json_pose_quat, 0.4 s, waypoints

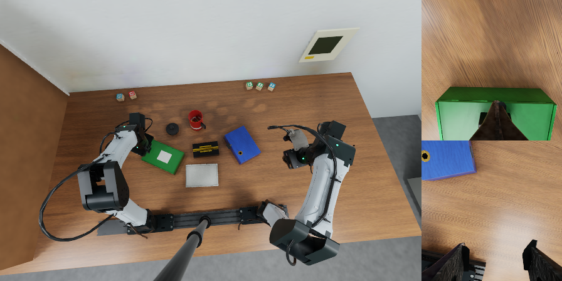R 209 -354 215, 21 4 -98, 21 -98 0, 57. L 348 282 57, 9 17 -98, 89 -46 0, 0. Camera 55 -27 896, 34 -2 -94, -8 -100 -1
{"right": {"position": [0.209, -0.354, 0.215], "rotation": [0.010, -0.989, -0.107, -0.107], "gripper": 0.057}, "left": {"position": [0.348, 0.282, 0.057], "rotation": [0.049, -0.850, -0.518, -0.081], "gripper": 0.000}}

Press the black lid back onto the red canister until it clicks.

{"right": {"rotation": [0.010, -0.988, -0.107, -0.107]}, "left": {"position": [0.362, 0.290, 0.088], "rotation": [0.042, -0.868, -0.489, -0.075], "gripper": 0.013}}
